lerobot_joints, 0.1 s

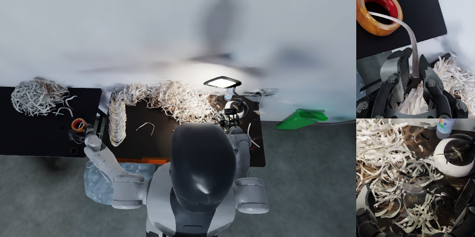R joints -90 -79 93 -127 -77 -2 63, 456 -252 214, 81 9 -58, 12 -99 1, 121. L joints 80 -77 -137 -79 39 13 -28, 394 700 127, 70 55 -46, 68 -31 66, 8. Camera 26 42 1253, 37 2 -93, 4 -100 -1
{"right_j1.pos": -89.5, "right_j2.pos": -78.8, "right_j3.pos": 93.2, "right_j4.pos": -126.9, "right_j5.pos": -77.3, "right_j6.pos": -2.3, "right_j7.pos": 63.1, "right_grip.pos": 100, "left_j1.pos": 80.0, "left_j2.pos": -77.1, "left_j3.pos": -137.1, "left_j4.pos": -79.2, "left_j5.pos": 38.5, "left_j6.pos": 12.6, "left_j7.pos": -27.5, "left_grip.pos": 7}

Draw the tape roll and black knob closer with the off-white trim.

{"right_j1.pos": -89.5, "right_j2.pos": -78.8, "right_j3.pos": 93.2, "right_j4.pos": -126.9, "right_j5.pos": -77.3, "right_j6.pos": -2.3, "right_j7.pos": 63.1, "right_grip.pos": 100, "left_j1.pos": 86.6, "left_j2.pos": -80.8, "left_j3.pos": -140.0, "left_j4.pos": -86.7, "left_j5.pos": 37.0, "left_j6.pos": 11.9, "left_j7.pos": -29.4, "left_grip.pos": 0}
